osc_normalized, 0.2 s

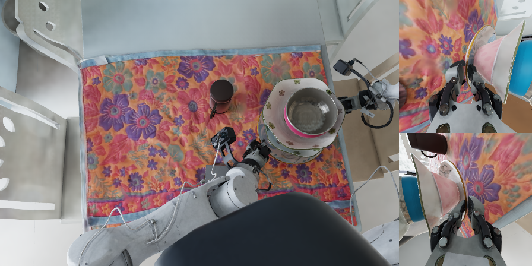R 323 -443 73, 27 75 -60, 5 -64 -77, 5. L 304 -244 72, 42 -66 -63, 8 -66 74, 5. Camera 195 4 1035, 22 -10 -97, -42 -91 0

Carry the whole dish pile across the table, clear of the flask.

[0.002, 0.003, 0.008, 0.000, 0.000, 0.000, 1.00, 0.001, 0.001, 0.006, 0.000, 0.000, 0.000, 1.00]
